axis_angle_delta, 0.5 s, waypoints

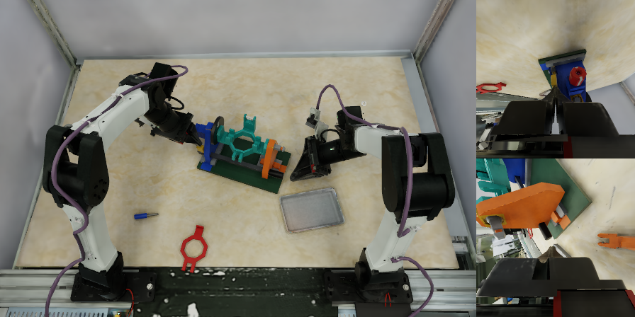R 280 -146 53, 6 82 -57, 21 -57 -79, 0. L 360 115 99, 8 -28 -96, 89 -41 20, 0. Camera -167 -35 953, 49 4 -87, 1 -100 -4

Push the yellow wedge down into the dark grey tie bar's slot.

right position: 0.0 0.0 0.0; rotation: -0.39 -0.52 0.76 0.1; gripper: 0.0
left position: -0.5 0.3 -0.9; rotation: 0.81 -0.58 0.02 1.0
